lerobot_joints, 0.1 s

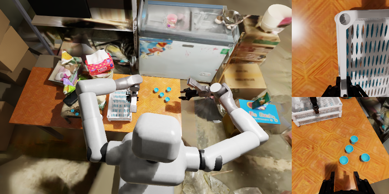R joints 72 63 -88 -83 48 8 52, 475 -192 172, 18 72 -67, 97 -24 0, 40. L joints -101 21 130 -81 4 -29 -60, 434 161 85, -2 18 -98, -7 98 18, 12. Camera -125 30 1257, 46 2 -89, 7 -100 1
{"right_j1.pos": 71.5, "right_j2.pos": 63.0, "right_j3.pos": -88.0, "right_j4.pos": -83.3, "right_j5.pos": 47.9, "right_j6.pos": 7.9, "right_j7.pos": 52.4, "right_grip.pos": 57, "left_j1.pos": -100.5, "left_j2.pos": 21.0, "left_j3.pos": 130.3, "left_j4.pos": -81.2, "left_j5.pos": 3.8, "left_j6.pos": -29.5, "left_j7.pos": -60.4, "left_grip.pos": 17}

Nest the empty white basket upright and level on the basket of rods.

{"right_j1.pos": 71.5, "right_j2.pos": 63.0, "right_j3.pos": -88.0, "right_j4.pos": -83.3, "right_j5.pos": 47.9, "right_j6.pos": 7.9, "right_j7.pos": 52.4, "right_grip.pos": 57, "left_j1.pos": -100.6, "left_j2.pos": 23.1, "left_j3.pos": 130.2, "left_j4.pos": -82.3, "left_j5.pos": 5.3, "left_j6.pos": -29.9, "left_j7.pos": -58.2, "left_grip.pos": 0}
